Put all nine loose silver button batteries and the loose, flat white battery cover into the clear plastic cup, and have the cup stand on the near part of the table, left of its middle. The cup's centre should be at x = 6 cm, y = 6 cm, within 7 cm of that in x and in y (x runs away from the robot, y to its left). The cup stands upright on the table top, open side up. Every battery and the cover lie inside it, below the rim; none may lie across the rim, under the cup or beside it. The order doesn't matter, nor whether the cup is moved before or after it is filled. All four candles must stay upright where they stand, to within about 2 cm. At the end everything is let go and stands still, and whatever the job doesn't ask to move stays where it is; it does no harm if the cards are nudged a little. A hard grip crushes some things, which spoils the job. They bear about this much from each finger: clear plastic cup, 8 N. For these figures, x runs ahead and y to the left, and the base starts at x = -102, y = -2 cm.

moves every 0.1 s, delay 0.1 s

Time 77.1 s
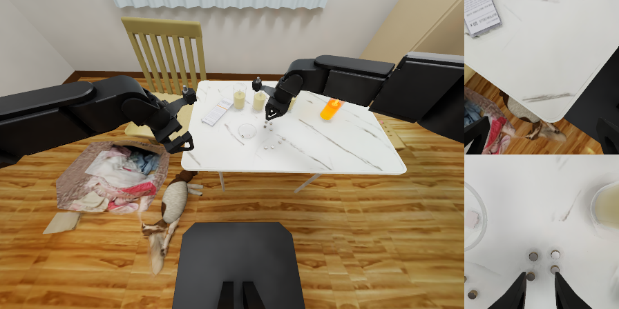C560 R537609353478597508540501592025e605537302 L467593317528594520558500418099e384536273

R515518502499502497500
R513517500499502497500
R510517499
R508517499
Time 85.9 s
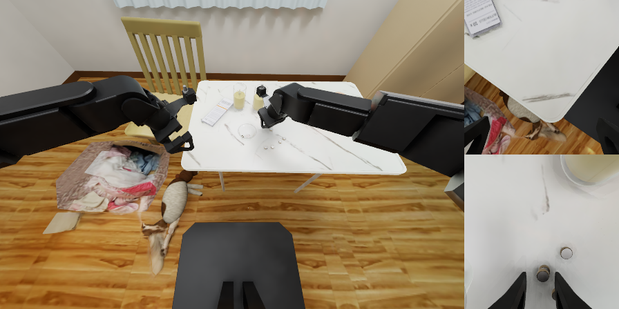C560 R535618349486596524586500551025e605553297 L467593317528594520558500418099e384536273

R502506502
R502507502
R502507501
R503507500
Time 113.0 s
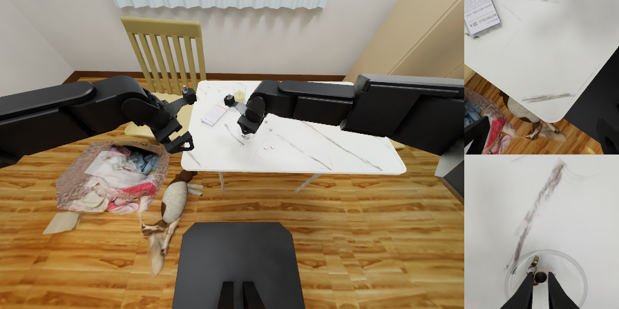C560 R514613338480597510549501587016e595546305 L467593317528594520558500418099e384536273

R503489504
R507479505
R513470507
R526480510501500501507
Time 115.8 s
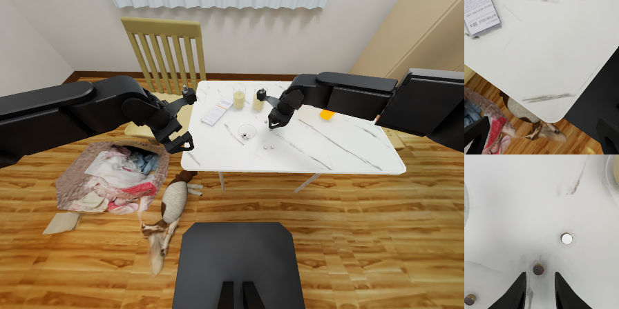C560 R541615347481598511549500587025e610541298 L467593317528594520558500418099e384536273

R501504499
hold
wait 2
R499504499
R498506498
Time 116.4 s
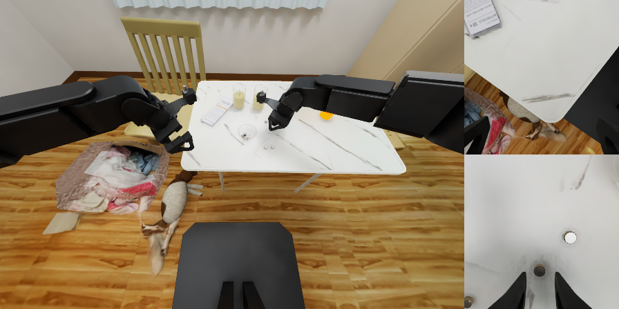C560 R541617347481598510549500587025e609542298 L467593317528594520558500418099e384536273

R498506497
R499507498
R500506500
R500507500
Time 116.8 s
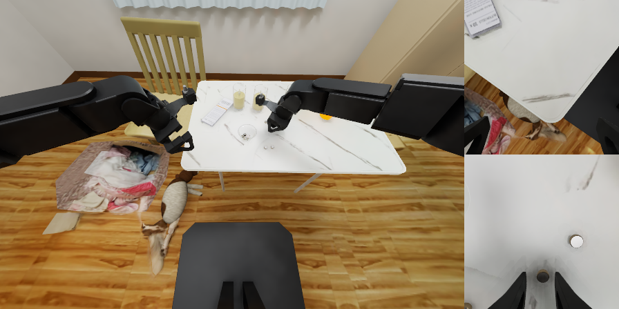C560 R541619346481598510549500587025e609543298 L467593317528594520558500418099e384536273

R500507499
R500505499
R500504499
R500504499
R500504499
R500504499
R500504499
R500504499
R500504499
R500504499499501500495
R500503499499501500495
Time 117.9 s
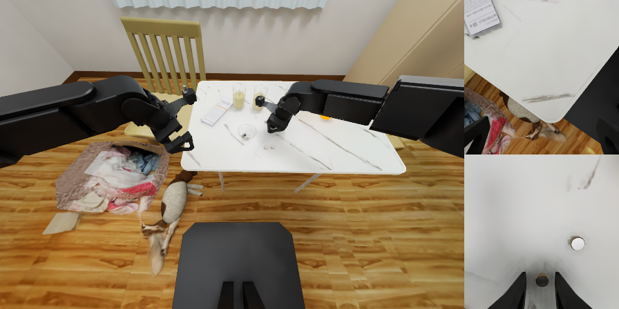C560 R541620346481598510548500588025e608543299 L467593317528594520558500418099e384536273

R500503499499501500493
R501503500500501500493
R501503500500501500493
R502503499499501500494
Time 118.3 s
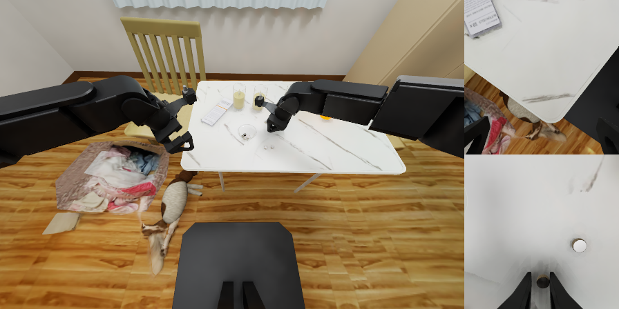C560 R540620346481598510548500588015e608543299 L467593317528594520558500418099e384536273

R502502499499501500495
R503502500500502500495
R503502500500502500495
R503502499499500500495
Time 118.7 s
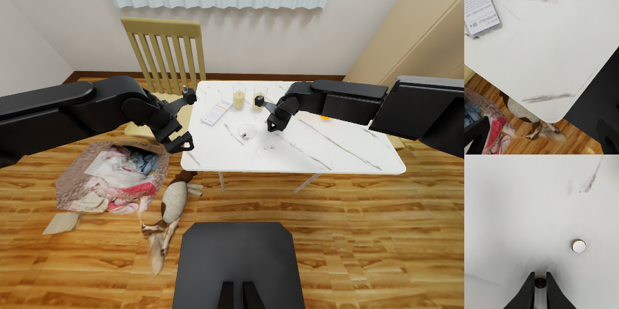C560 R540620346481598511549500587010e608543299 L467593317528594520558500418099e384536273

R503502499499500500495
R503502499499501500506
R503496499
R503491499
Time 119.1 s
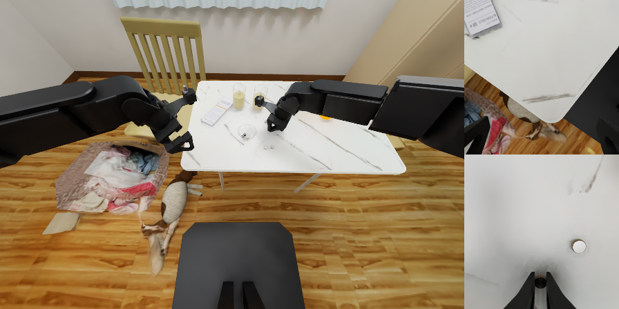C560 R540620346481598510548500587010e608543299 L467593317528594520558500418099e384536273

R500481499
R496472500
R489467498
R486465499
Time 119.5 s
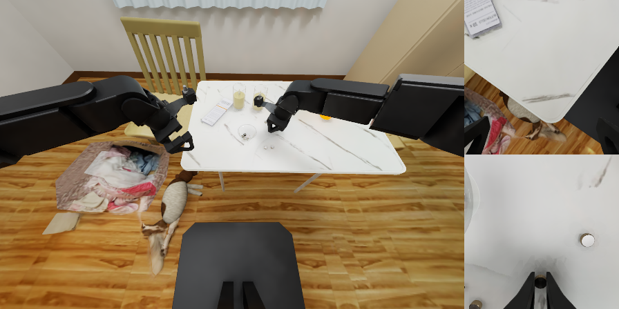C560 R540618344483598507549502587010e608542299 L467593317528594520558500418099e384536273

R486473498502499502500
R488481499502499502500
R490486499
R488485499
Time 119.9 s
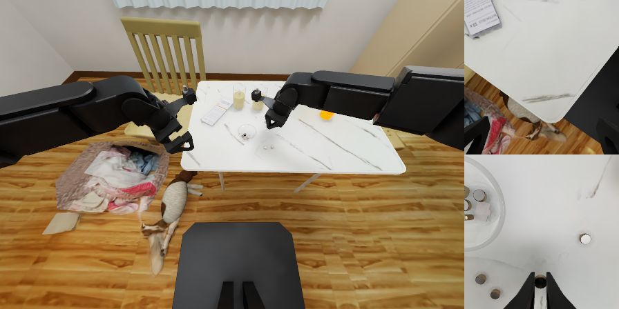C560 R537612343484598508550501587010e608540299 L467593317528594520558500418099e384536273

R489486500501499503500
R491487501502498503500
R494488502
R495488502
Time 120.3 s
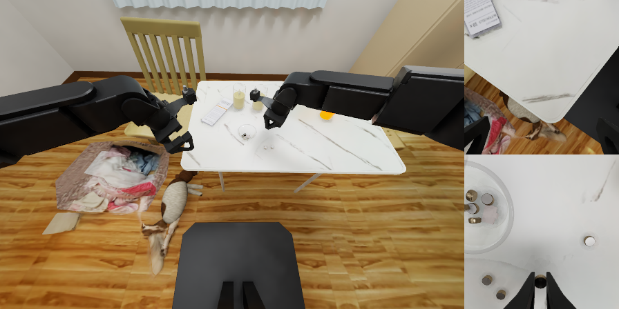C560 R536612342484598508550501587010e608540300 L467593317528594520558500418099e384536273

R495488503
R496488503
R497491502
R498496500
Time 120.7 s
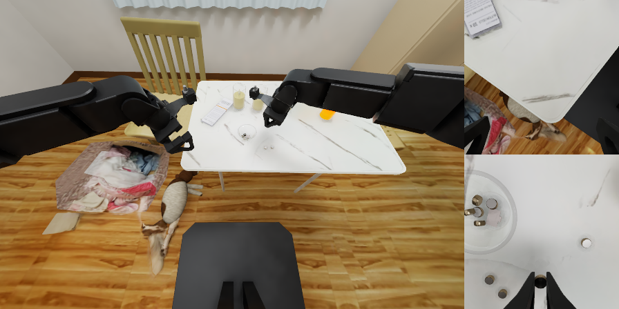C560 R535609343482598509549501587010e608539300 L467593317528594520558500418099e384536273

hold
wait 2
R493498498
R485497495
R472494490
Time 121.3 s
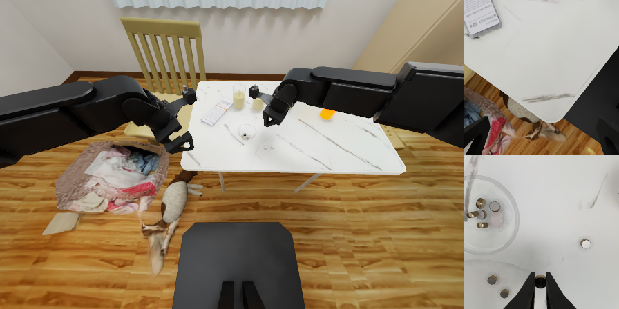C560 R534609343482598510550500587010e607539300 L467593317528594520558500418099e384536273

R462493486
R459498485
R462504485
R477518490
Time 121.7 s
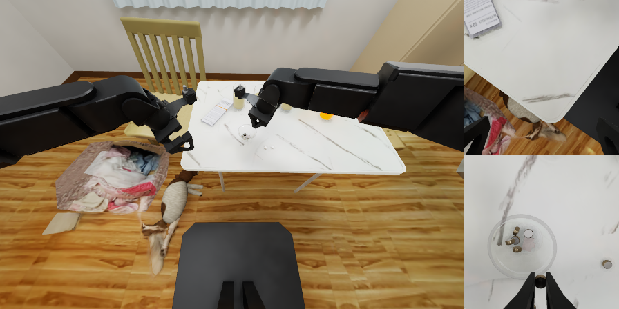C560 R521606339481598510550500587010e601541303 L467593317528594520558500418099e384536273

R489530493
R499531495
R503526496498501497500
R502515500499501498514
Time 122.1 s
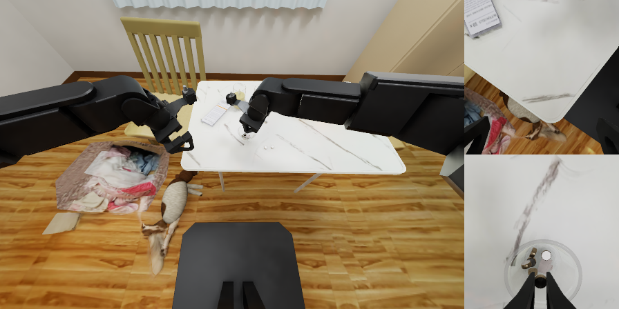C560 R516611337480597511549501587010e597545305 L467593317528594520558500418099e384536273

R501510501499500498510
R502498502499500498505
R501486503
R508478510
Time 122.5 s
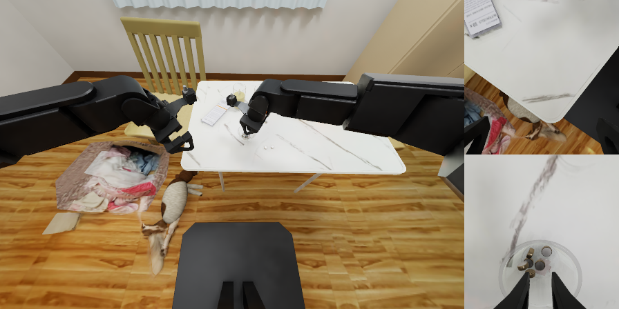C560 R517612337482598509549501587019e596545305 L467593317528594520558500418099e384536273

R517473519
R528486526501502500507
R537502529501503499507
R533510523500504498505
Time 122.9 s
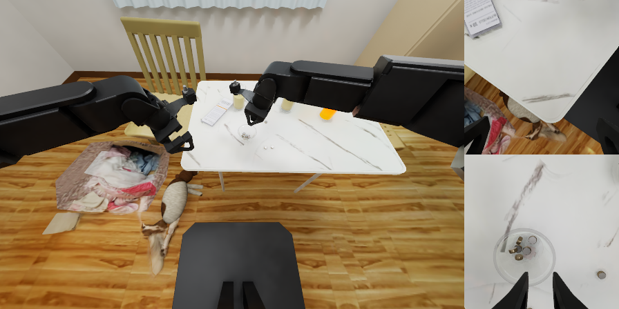C560 R521604343480598509546501589023e599539305 L467593317528594520558500418099e384536273

R532511522499504498500
R531511522
R532511522500505498500
R528514519500505498500
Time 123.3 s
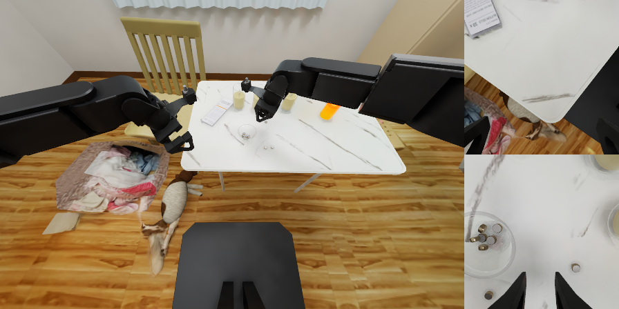C560 R529607350480598508546502589025e602539304 L467593317528594520558500418099e384536273

R520517513
R516518511500503498500
R513517508
R511517505
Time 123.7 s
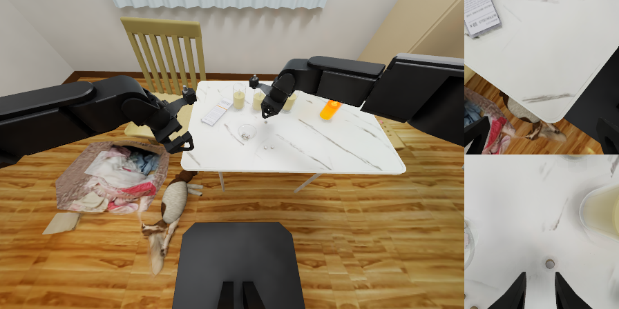C560 R535609356479597511549501587025e602538303 L467593317528594520558500418099e384536273

R509517502
R507518499
R503518498
R502519498
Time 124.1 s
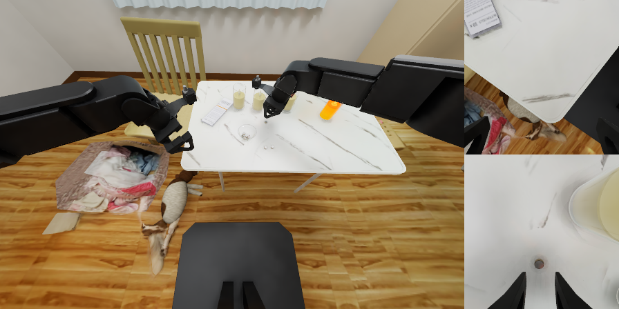C560 R537612358479597512550500587025e602539303 L467593317528594520558500418099e384536273

R502519498
R503516498
R504513497
R503511497
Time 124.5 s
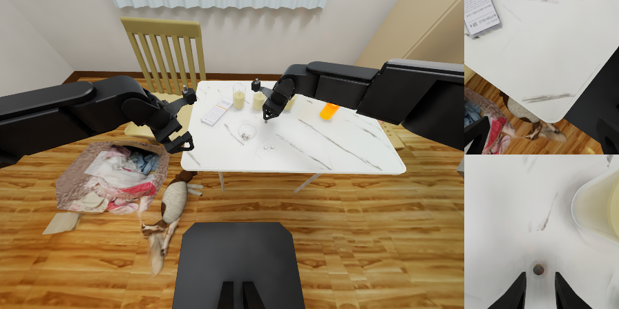C560 R537614358480597511550501587025e601540304 L467593317528594520558500418099e384536273

R503511497
R502511497
R503511497
R501508497
R501504499
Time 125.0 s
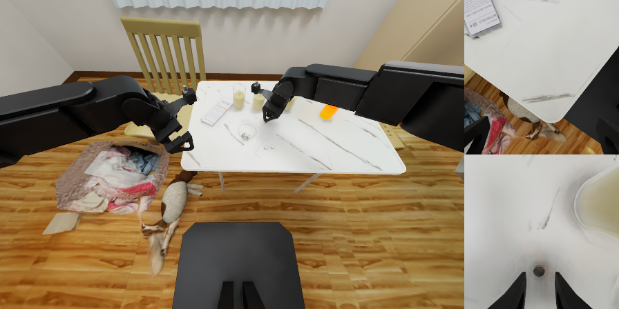C560 R537616357481598510550501587025e601541304 L467593317528594520558500418099e384536273

hold
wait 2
R500504499
R499507498
R499507496
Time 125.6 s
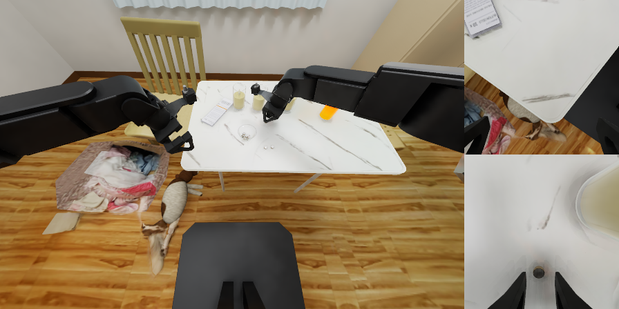C560 R537617357481598511550500587025e601541304 L467593317528594520558500418099e384536273

R499507497
R500506500
R500506500
R501507499
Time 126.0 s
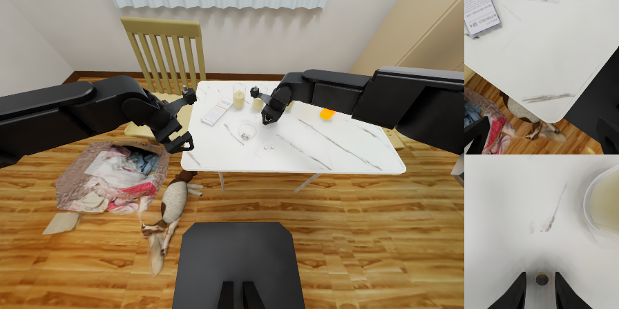C560 R537620357481598511550500587025e600543304 L467593317528594520558500418099e384536273

R500505499
R500504499
R500504499
R500504499
R500504499
R500504498
R500504498
R500504498
R500504498499500500495
R500503498499500500495
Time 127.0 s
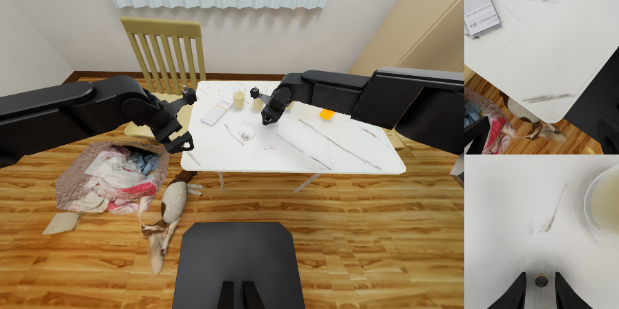C560 R537620357481598511549500587025e600543304 L467593317528594520558500418099e384536273

R501503499499500500493
R501503499499500500493
R501503499500501500493
R501503499500501500494
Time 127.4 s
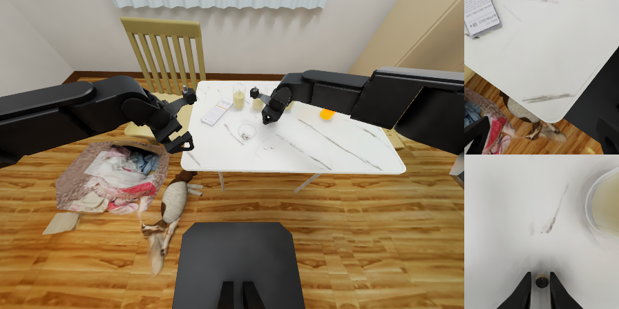C560 R537620357481598510549500587015e600543304 L467593317528594520558500418099e384536273

R501502498499500500495
R502502498499500500495
R502502499500501500495
R502502499500501500495
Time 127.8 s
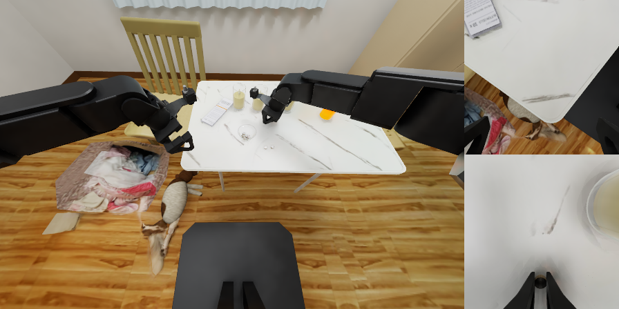C560 R536620357481598510549500587010e600543304 L467593317528594520558500418099e384536273

R502502498499500500495
R502502498499500500506
R502496499
R502491499
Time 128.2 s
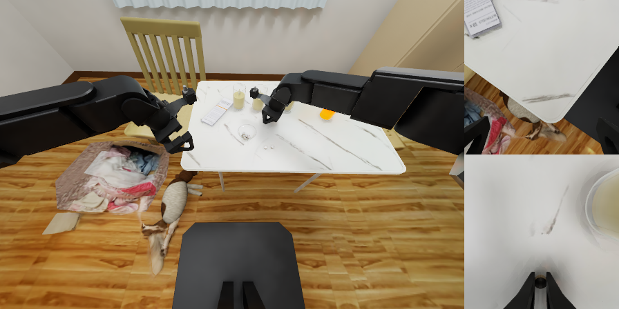C560 R536620357481598510549500587010e600543304 L467593317528594520558500418099e384536273

R499481498
R497471498
R491466495
R487463495503499502500
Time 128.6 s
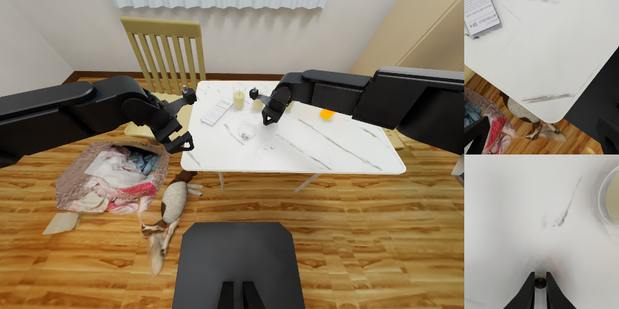C560 R536618353483598507550502587010e600542303 L467593317528594520558500418099e384536273

R486471495503498502500
R489479496502498502500
R494483499
R494482500502500502500
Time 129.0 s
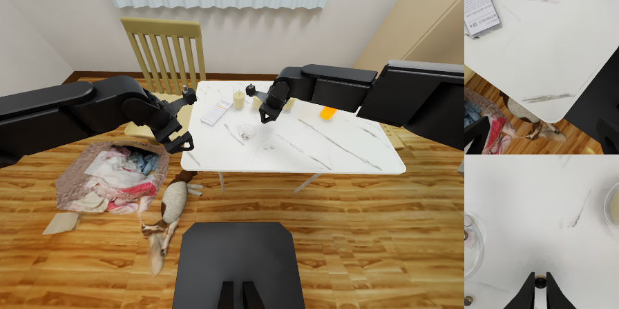C560 R533613350484598508549501587010e601540304 L467593317528594520558500418099e384536273

R495483502502500503500
R497484503502499503500
R499485505
R500486505
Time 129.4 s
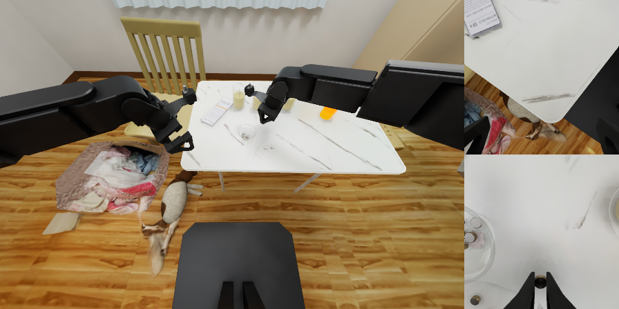C560 R532612349483598508549502587010e601540303 L467593317528594520558500418099e384536273

R500486505
R500486505
R500489504
R500494502
hold
